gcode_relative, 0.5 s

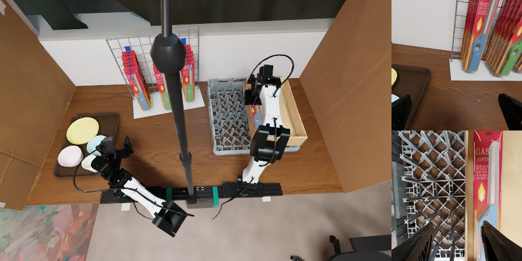R 396 -315 229, 41 2 -91, -3 -100 -4, 49. L 223 337 200, 99 6 -13, 7 -99 12, 91. Camera -186 -19 976, 49 -1 -87, -4 -100 -1

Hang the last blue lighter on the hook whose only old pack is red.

T1 G91 G1 X-17.6 Y-45.2 Z-3.0 A-0.4 B10.9 C-2.0 S50.3
